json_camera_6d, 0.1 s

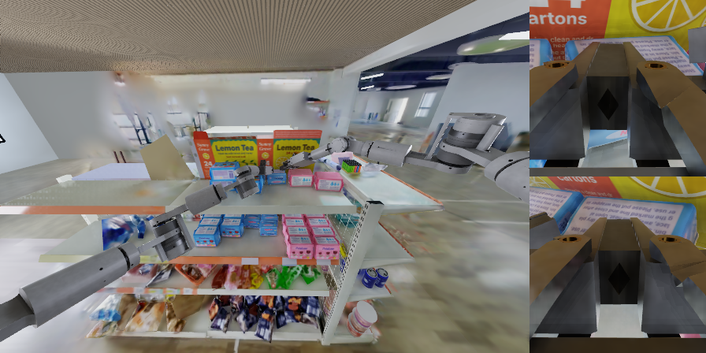R 106 -49 867, -55 22 81, 84 8 54, 0. L 30 -38 865, 34 -6 94, 94 -2 -34, 0. Base. Camera 792, -1 -90 -44
{"right": {"position": [0.106, -0.049, 0.867], "rotation": [-0.051, -0.972, 0.229, 0.836, 0.084, 0.543], "gripper": 0.000}, "left": {"position": [0.030, -0.038, 0.865], "rotation": [-0.034, -0.998, -0.047, 0.941, -0.016, -0.337], "gripper": 0.000}, "base": [0.000, 0.000, 0.000]}

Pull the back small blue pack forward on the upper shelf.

{"right": {"position": [0.105, -0.051, 0.874], "rotation": [-0.051, -0.972, 0.229, 0.836, 0.084, 0.543], "gripper": 0.000}, "left": {"position": [0.032, -0.040, 0.871], "rotation": [-0.034, -0.999, -0.033, 0.944, -0.021, -0.328], "gripper": 0.000}, "base": [0.000, 0.000, 0.000]}
